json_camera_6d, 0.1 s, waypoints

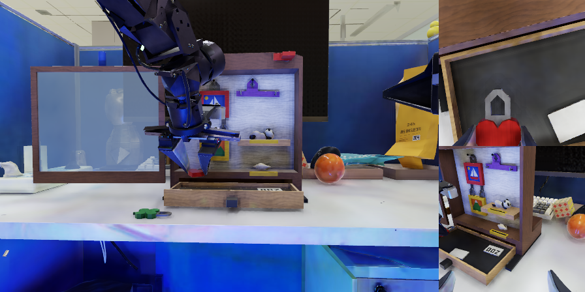R 243 -64 362, -47 -2 88, 88 -2 47, 67. L -42 41 514, 10 83 55, 96 7 -28, 31. Camera 124, 0 -100 -3
{"right": {"position": [0.243, -0.064, 0.362], "rotation": [-0.006, -1.000, -0.028, 0.884, -0.018, 0.467], "gripper": 0.067}, "left": {"position": [-0.042, 0.041, 0.514], "rotation": [0.274, -0.556, 0.784, 0.957, 0.074, -0.282], "gripper": 0.031}}

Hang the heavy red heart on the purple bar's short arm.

{"right": {"position": [0.243, -0.064, 0.362], "rotation": [0.000, -1.000, -0.019, 0.883, -0.009, 0.469], "gripper": 0.067}, "left": {"position": [-0.021, 0.009, 0.533], "rotation": [0.285, -0.748, 0.599, 0.950, 0.137, -0.281], "gripper": 0.000}}
